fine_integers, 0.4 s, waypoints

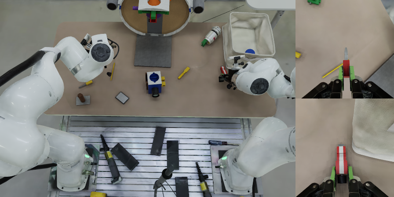R 424 -366 17, 62 11 -77, 17 -98 0, 22. L 446 254 138, 51 16 -85, 76 -54 36, 13. Camera -245 18 1165, 42 2 -91, 2 -100 -1
42384,-36552,1675,-28921,-2521,-10293,2203,44610,25430,13811,25301,14365,8165,1326

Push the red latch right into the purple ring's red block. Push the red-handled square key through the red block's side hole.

42387,-36543,1679,-28925,-2496,-10287,3,47118,27435,17752,22658,17749,3161,0
